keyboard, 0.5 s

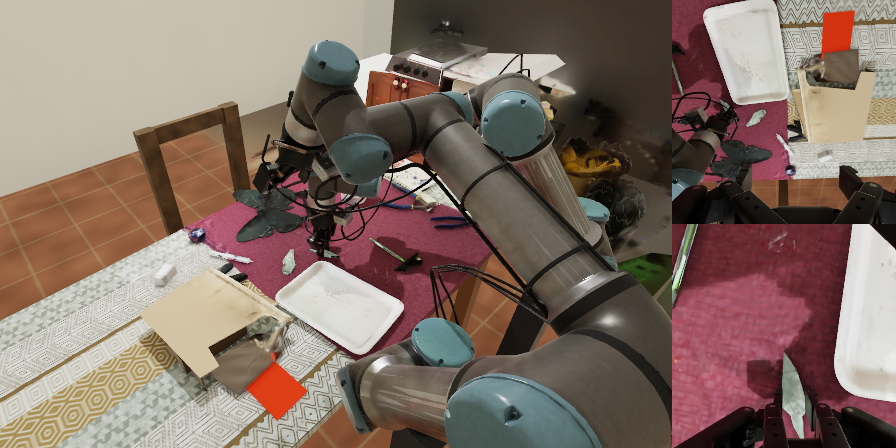R -38 858 930, 0 100 0, -50 0 -86, 26. L -103 460 678, -32 89 32, -73 -2 -68, 88. Camera 875, 0 63 78, 100 0 0

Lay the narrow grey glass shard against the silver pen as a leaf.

R> d18 r55 s1 e4 x26
